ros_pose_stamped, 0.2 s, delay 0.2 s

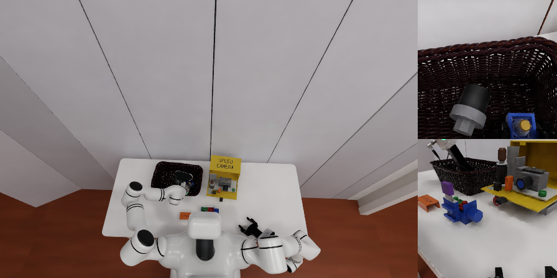R 196 -222 28, 64 60 -47, 69 -72 1, 60. L 405 118 44, 49 -12 -87, -24 -97 0, 36. Camera -96 -8 1435, 52 1 -85, 4 -100 1
right_pose: {position: {x: 0.1960, y: -0.2223, z: 0.0277}, orientation: {x: -0.797, y: -0.320, z: -0.477, w: 0.188}}
right_gripper: {position: 0.0598}
left_pose: {position: {x: 0.4047, y: 0.1180, z: 0.0437}, orientation: {x: 0.959, y: -0.117, z: 0.257, w: 0.029}}
left_gripper: {position: 0.0356}

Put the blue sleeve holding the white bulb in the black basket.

right_pose: {position: {x: 0.1961, y: -0.2224, z: 0.0279}, orientation: {x: -0.796, y: -0.321, z: -0.477, w: 0.188}}
right_gripper: {position: 0.0609}
left_pose: {position: {x: 0.4038, y: 0.1179, z: 0.0425}, orientation: {x: 0.958, y: -0.117, z: 0.258, w: 0.030}}
left_gripper: {position: 0.0473}
